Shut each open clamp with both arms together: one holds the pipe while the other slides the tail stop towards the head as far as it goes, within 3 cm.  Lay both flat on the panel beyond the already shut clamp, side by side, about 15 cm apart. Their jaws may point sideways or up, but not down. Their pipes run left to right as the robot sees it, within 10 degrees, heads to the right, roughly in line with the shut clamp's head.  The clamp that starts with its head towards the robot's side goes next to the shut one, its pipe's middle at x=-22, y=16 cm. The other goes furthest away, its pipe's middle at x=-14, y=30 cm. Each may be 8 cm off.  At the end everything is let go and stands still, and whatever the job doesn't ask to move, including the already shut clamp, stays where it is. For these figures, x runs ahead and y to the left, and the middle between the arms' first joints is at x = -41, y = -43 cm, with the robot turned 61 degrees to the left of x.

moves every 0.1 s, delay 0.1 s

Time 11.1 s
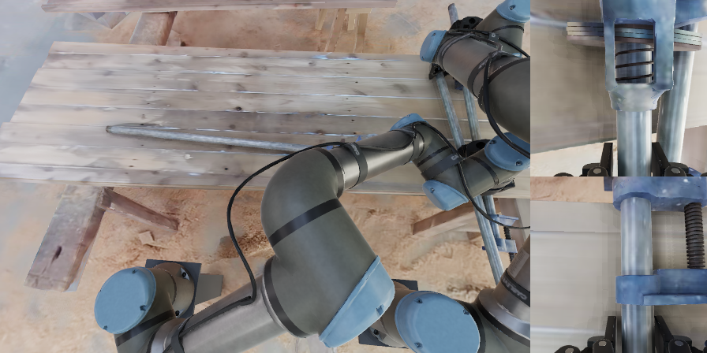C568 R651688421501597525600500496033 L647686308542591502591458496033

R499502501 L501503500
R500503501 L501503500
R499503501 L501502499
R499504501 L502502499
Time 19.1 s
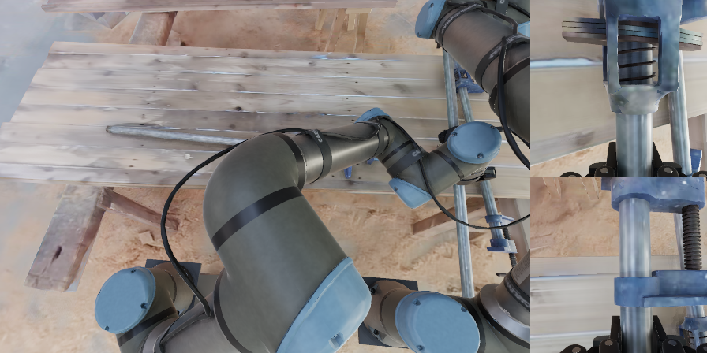C568 R642656425514592536599490486026 L629672314551586508585451482025

R512481505502503497490 L501485508502503496490
R512482505502503497490 L501485508501503496490
R512482505502504498490 L501485508501503497490
R513483505502504498490 L500485508501504497490
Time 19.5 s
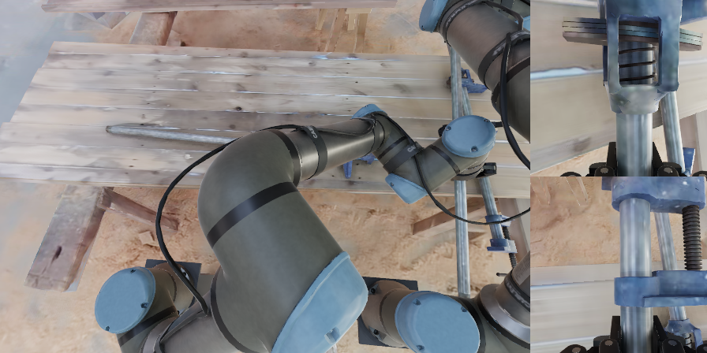C568 R646652427519591537598487482026 L629669316554584507583448478025

R513483505502504498490 L499485508501504497490
R513485505501504498490 L499485508501504497490
R513485504501504498490 L498485508501504497490
R513486504501505498490 L498485508501504497490
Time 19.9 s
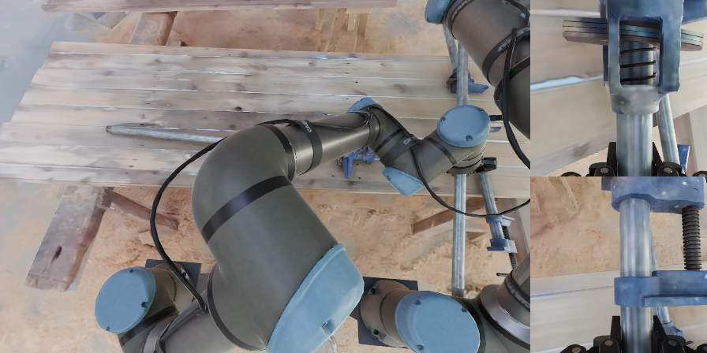C568 R650647428522590536596485477026 L629666318556583504581447474025

R513486504501505498490 L498485508501505497490
R513486504501505499490 L497485509501505498490
R514486504501505499490 L496485509501505498490
R514486504501505499490 L496484509501505498490
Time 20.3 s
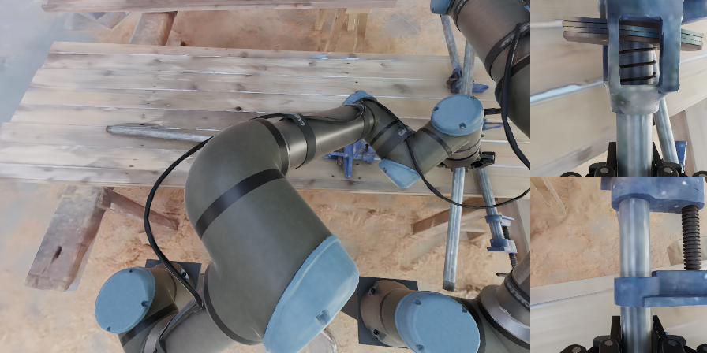C568 R655644429526590535594484471026 L627663320557582501578446469025

R514487504501505499490 L495483510501505498490
R515488503501506499490 L494484509500506498490
R515488503501506499490 L494484509500506498490
R515488502501506500490 L493484510500506498490
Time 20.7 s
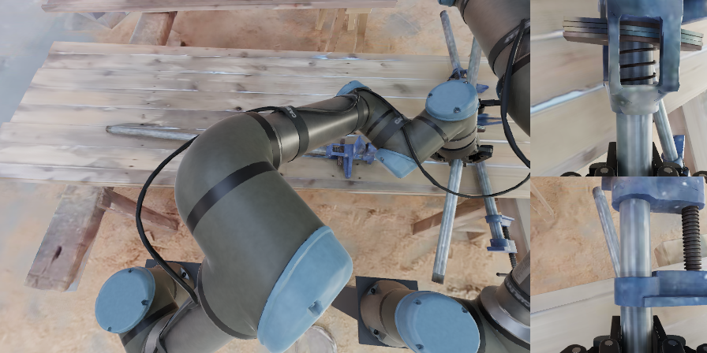C568 R660641429530590533592483464026 L625660323558581496575444464025

R514488502501506500490 L492483511501506499490
R515488502500507500490 L492483511500506499490
R513490501500507500490 L491484511501506500490
R512492500500506501490 L491485511500506500490
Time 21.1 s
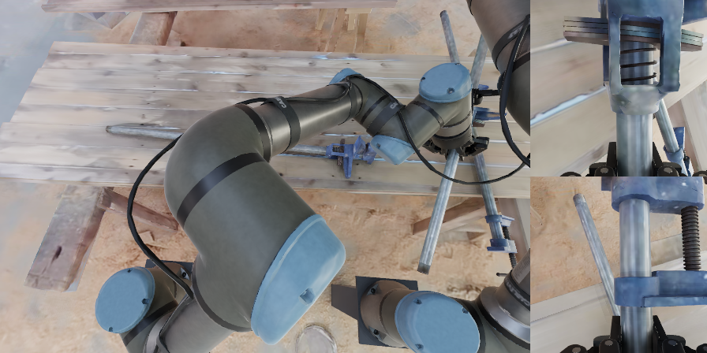C568 R665639430532590530589483457026 L621657327558581491572444458025

R511493500501506502490 L489485511501506500490
R511492500500506502490 L490484512500506500490
R511493500500506501490 L489484511501506500490
R511493500500506501490 L490485511500506500490
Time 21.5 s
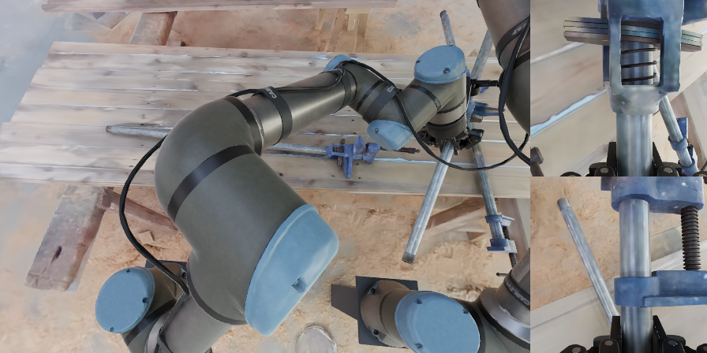C568 R669637429532591527586485450026 L617655330555582486570446453025

R509494499501506501490 L489486511501506500490
R508494499501506502490 L489486510500505501490
R506495499501505502490 L489487510501505501490
R506495499500505502490 L489487511501505501490
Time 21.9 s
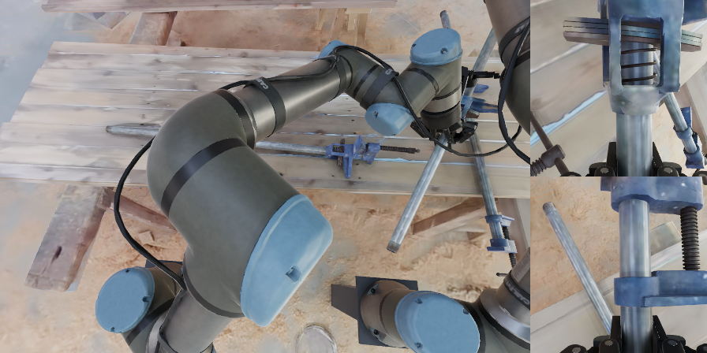C568 R672637429532592525582487444026 L613652333552584482568447449025

R506496498500505502490 L488488511501505501490
R506496498500505502490 L488486511500505501490
R505496499501505502490 L489487511500505501490
R504495499501505502490 L489487511501505500490
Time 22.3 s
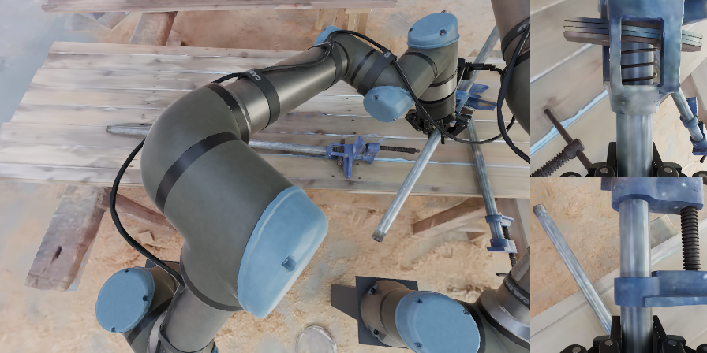C568 R674637428531593522579488439026 L608650336548585478565449444026

R502496499501505502490 L488489511501505500490
R500497499501504502490 L487490511501504501490
R501498499501504502490 L488489510501504501490
R501497499501504502490 L488489511501504501490
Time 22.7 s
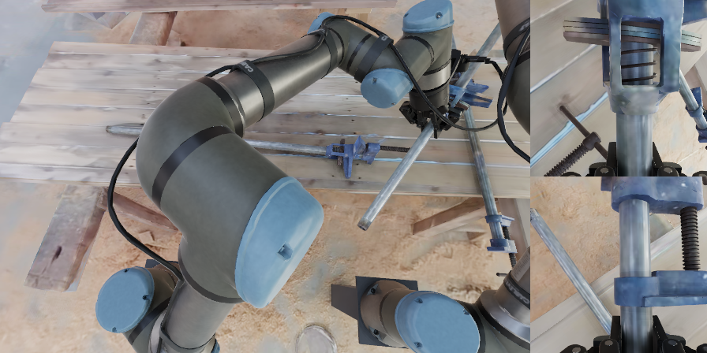C568 R675637427529593521575491435026 L604649339545586476563450441025

R501497498500505502490 L487489511501504501490
R501496499501504502490 L488489511501504501490
R499497499501504502490 L488491510501504501490
R498497500501503501490 L488490511501504501490
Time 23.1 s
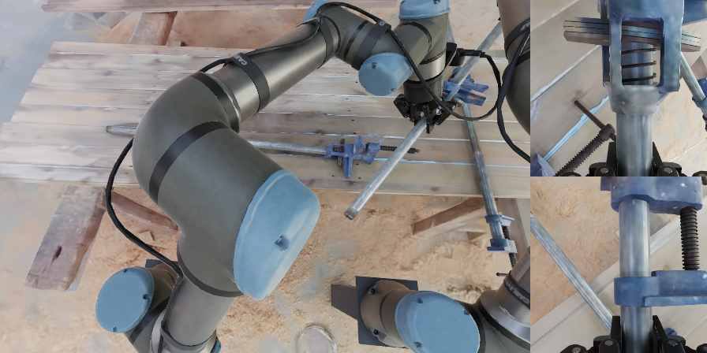C568 R675638426528594519572493431026 L599647342541587474561452437025

R496497500501504501490 L487491510501503501490
R495497500501503501490 L487492510501503501490
R494498500501504502490 L486492510501503501490
R495497500501503502490 L487491510501504501490
